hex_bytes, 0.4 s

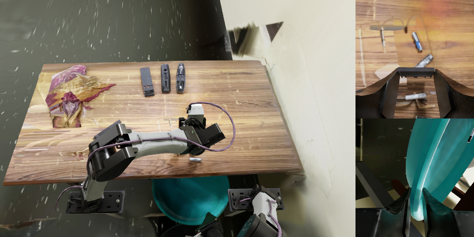R 150 983 74, -34 75 57, -33 -66 68, 16. L 65 791 392, -6 58 81, 100 2 5, 51. Camera 876, 2 87 49, 100 -2 0

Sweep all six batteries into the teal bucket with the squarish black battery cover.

7FB7F97FC80980180BFE86C37937A58568027A0E08
